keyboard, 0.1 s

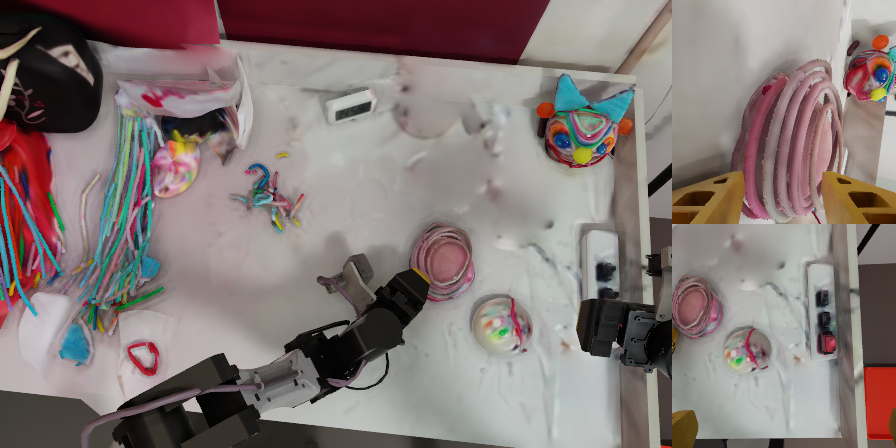R 347 754 108, 5 90 44, 99 0 -11, 94. L 122 1024 201, 60 44 67, 33 -89 30, 39. Camera 1061, 0 96 28, 100 0 0

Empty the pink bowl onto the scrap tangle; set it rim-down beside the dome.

L> f2 k2 j2 z15
